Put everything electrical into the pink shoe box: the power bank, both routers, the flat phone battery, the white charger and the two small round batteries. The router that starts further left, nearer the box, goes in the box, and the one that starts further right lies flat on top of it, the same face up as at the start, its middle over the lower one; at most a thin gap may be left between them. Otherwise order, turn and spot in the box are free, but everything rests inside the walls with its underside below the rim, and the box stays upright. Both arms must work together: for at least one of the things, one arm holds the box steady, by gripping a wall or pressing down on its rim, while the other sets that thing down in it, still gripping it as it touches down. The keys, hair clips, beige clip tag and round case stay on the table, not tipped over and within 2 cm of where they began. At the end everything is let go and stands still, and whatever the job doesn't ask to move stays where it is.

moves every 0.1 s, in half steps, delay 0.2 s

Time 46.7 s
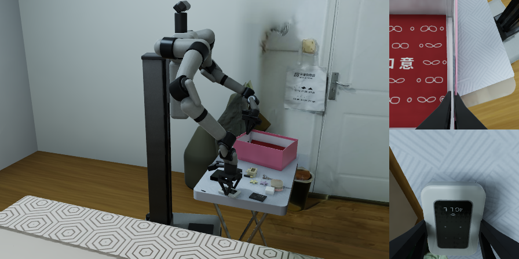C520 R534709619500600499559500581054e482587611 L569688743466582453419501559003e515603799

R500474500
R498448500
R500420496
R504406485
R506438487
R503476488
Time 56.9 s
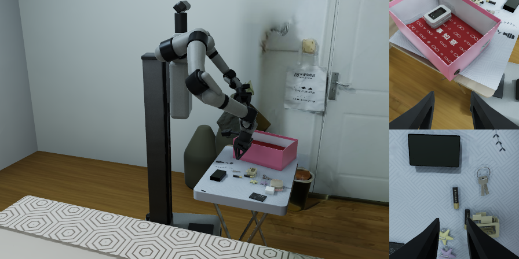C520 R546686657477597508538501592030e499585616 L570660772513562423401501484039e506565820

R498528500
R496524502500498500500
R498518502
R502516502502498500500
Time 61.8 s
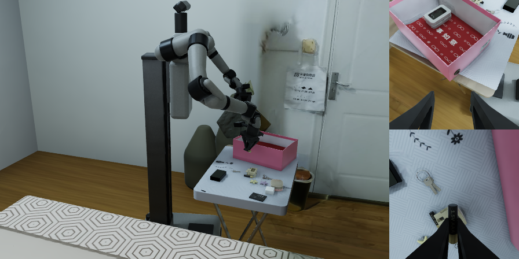C520 R562681678486597519584501554009e502593621 L570660772513562423401501484039e506565820

R534480564502538498492
R534484564502538498492
R534488566502536500492
R540490564502536498492
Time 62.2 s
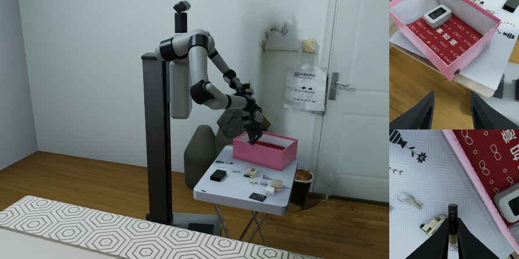C520 R568678690492597522596502528009e505599627 L570660772513562423401501484039e506565820

R542492563502536498492
R540498562500538498492
R540498562500538498492
R542494565502538496492
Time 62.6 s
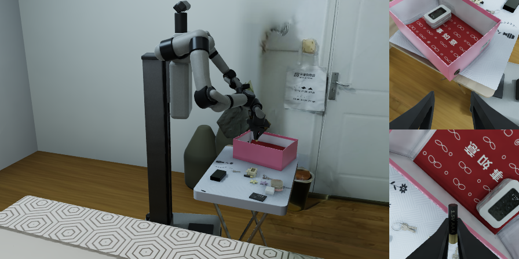C520 R575677699497597523600502504009e508605636 L570660772513562423401501484039e506565820

R544494563502538496492
R544496563502538498492
R544496563502538498492
R544504561502540496492
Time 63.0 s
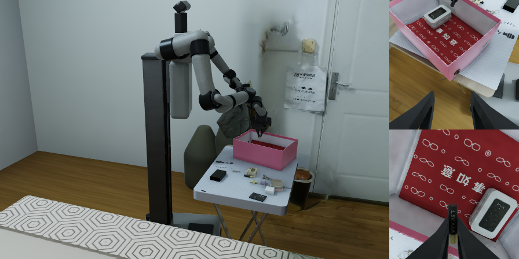C520 R581678711503597523597502477009e513611650 L570660772513562423401501484039e506565820

R543512557500540496492
R532532548500540498492
R525544539502540498492
R513560525502524500492
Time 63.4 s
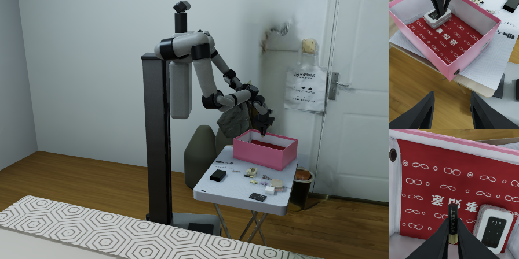C520 R590683722512597520586500448009e516616669 L570660772513562423401501484039e506565820

R504564514500508500492
R507554505
R508536499500502498492
R506528503
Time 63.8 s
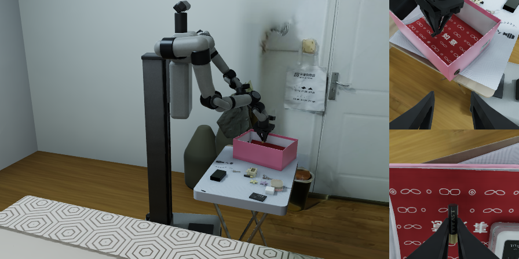C520 R589696724512597519581502442009e515618679 L570660772513562423401501484039e506565820

R510522503
R508520501
R506520497
R506516499
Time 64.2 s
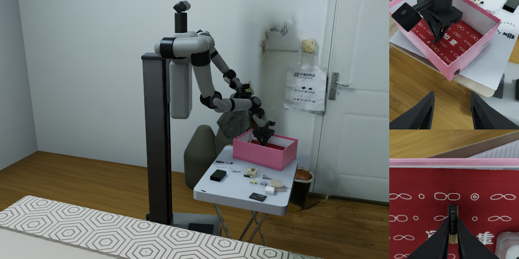C520 R590701725512597520581502442009e515618682 L570660772513562423401501484039e506565820

R508510497
R508510497
R508508497
R506508497
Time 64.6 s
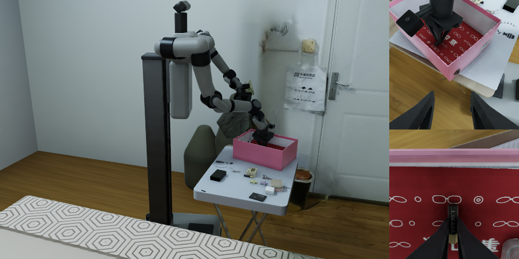C520 R590703725512597520581502442009e515618683 L570660772513562423401501484039e506565820

R508506499
R508504497500500496515
R506502497498500496515
R503500496498500498512
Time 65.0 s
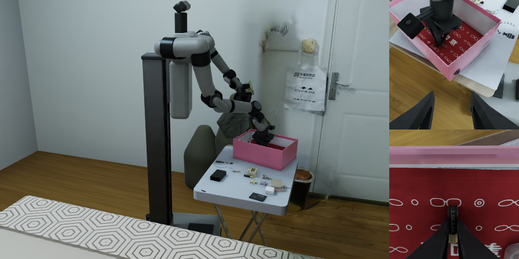C520 R590705725513597520581502442010e515618684 L570660772513562423401501484039e506565820

R505498495
R505496495
R505498495
R503498496
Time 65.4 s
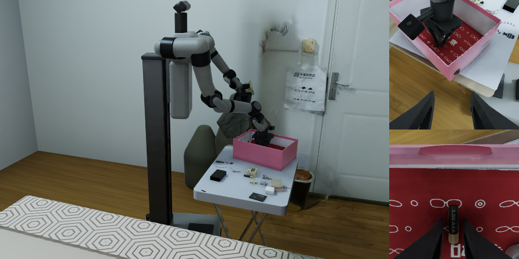C520 R590705725513597520581501442021e515618684 L570660772513562423401501484039e506565820

R504498498
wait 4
R500482500
R500468500
R502436502
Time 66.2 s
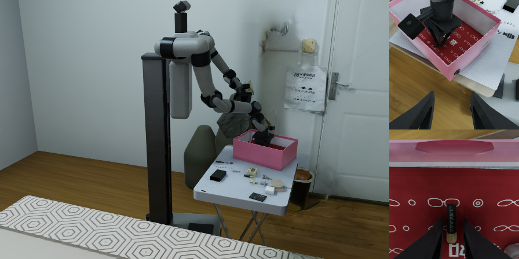C520 R591703725513597519581501441021e515618683 L570660772513562423401501484039e506565820

R498420498
R492402485500500500540
R486394471500500500540
R477428446500498500530
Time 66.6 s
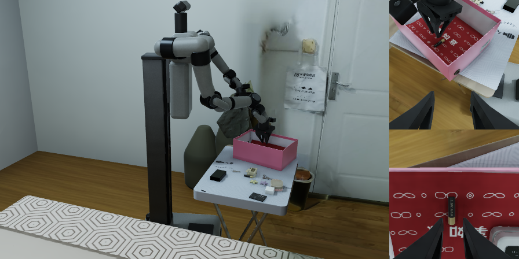C520 R591688725514597520581500442035e514618677 L570660772513562423401501484039e506565820

R471464431500496500510
R461490424500496502500
R464500450
R468500453502498502500
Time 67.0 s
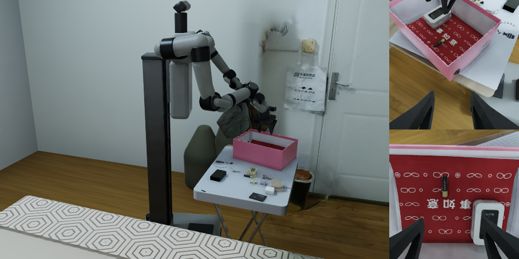C520 R588677714516597521583499444063e512618663 L570660772513562423401501484039e506565820

R463502448504496502500
R459504430504494502500
R467510444
R466510450502496504500
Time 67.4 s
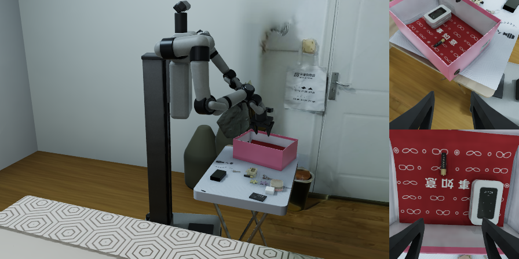C520 R582676701516596522584499446063e504619651 L570660772513562423401501484039e506565820

R464504450504494502500
R462502434504494500500
R463510448
R462512454502496504500
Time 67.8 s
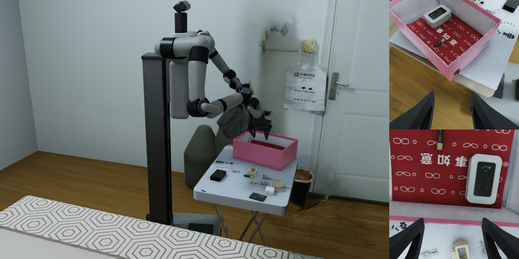C520 R578676692517595525585498448063e497618643 L570660772513562423401501484039e506565820

R462508450504494502500
R462506434504494500500
R464514452
R461516458502494504500e463480464
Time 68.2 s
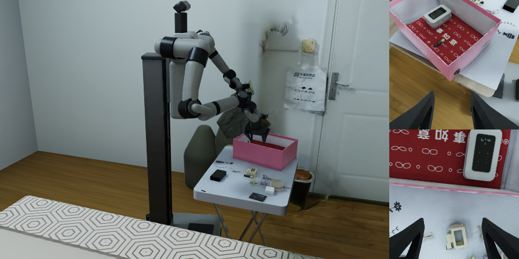C520 R572677678517595526587498451063e487616634 L570660772513562423401501484039e506565820

R462512454506492501500e457476461
R463510428
R468514450500496502500
R464524466504494503500
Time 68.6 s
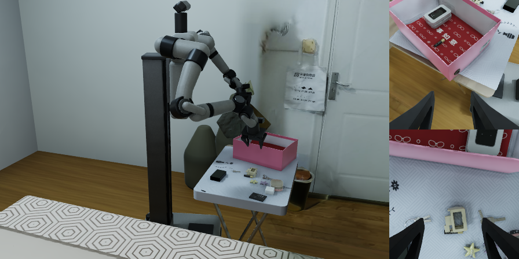C520 R567679667516595528589499454063e479613628 L570660772513562423401501484039e506565820

R467528460506494501500
R467532448
R467530464502496502500
R478532487
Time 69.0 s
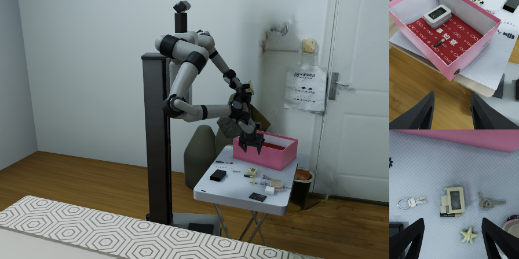C520 R563682660516594531590499456063e473611625 L570660772513562423401501484039e506565820

R490532497e504498500
R496530502e508500503
R499520508
R502516504
